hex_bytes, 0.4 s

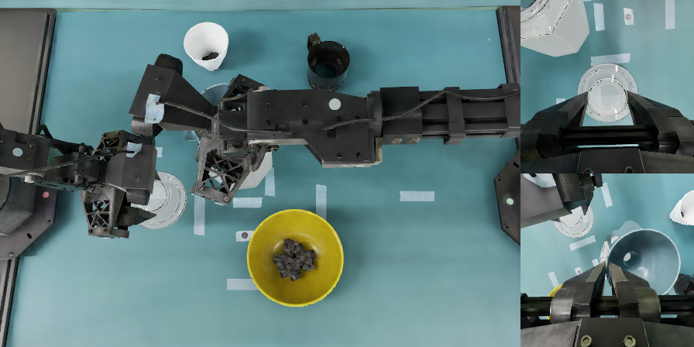R -85 586 203, -35 92 17, 31 -6 95, 2. L -203 699 166, 45 89 -2, -5 0 -100, 51. Camera 779, -4 96 28, 100 4 0

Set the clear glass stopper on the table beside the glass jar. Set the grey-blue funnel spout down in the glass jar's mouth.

7BD7FB89B800800800FFF7BC80A8837E880480BD46
